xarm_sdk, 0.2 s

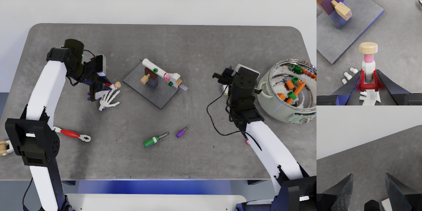R 473 -281 228, 92 -19 -34, -27 -94 -21, 41. L 445 177 153, 11 -55 -83, -99 -8 -8, 19. Camera -1 4 928, 43 -2 -90, 0 -100 2
right.set_servo_cartesian([472.8, -281.2, 227.9, -148.4, -66.2, -45.5])
right.set_gripper_position(394)
left.set_servo_cartesian([444.5, 176.8, 152.8, -174.3, -33.4, -88.5])
left.set_gripper_position(182)

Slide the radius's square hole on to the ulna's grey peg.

right.set_servo_cartesian([469.6, -220.8, 224.1, -141.5, -64.8, -45.3])
right.set_gripper_position(399)
left.set_servo_cartesian([432.1, 147.4, 187.8, -172.3, -42.6, -90.8])
left.set_gripper_position(0)
